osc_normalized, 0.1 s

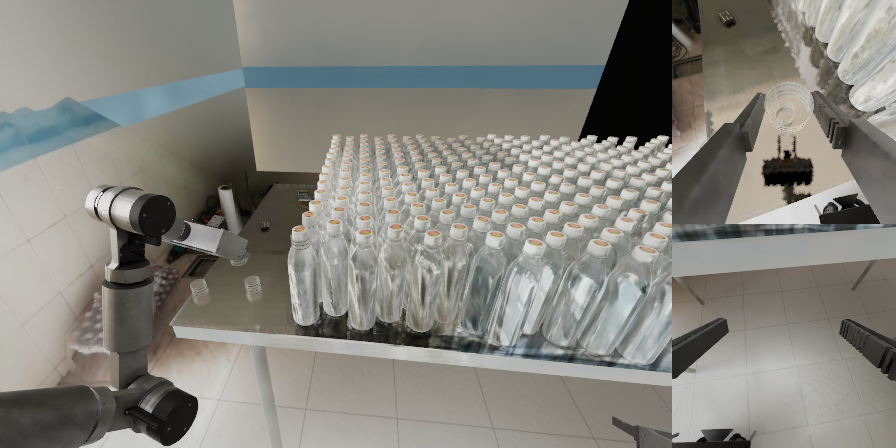R 517 -409 -4, 73 -2 -68, -3 -100 0, 92. L 649 364 132, 70 -10 -71, -15 -99 -1, 37. Base. Head 14 30. Camera 134 12 535, 84 21 -50, 23 -97 -1

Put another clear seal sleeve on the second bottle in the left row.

[0.000, 0.000, 0.000, 0.000, 0.000, 0.000, -1.00, 0.021, -0.082, 0.124, 0.003, 0.008, -0.028, 0.25, 0.000, 0.000, 0.001, 0.000, 0.000]
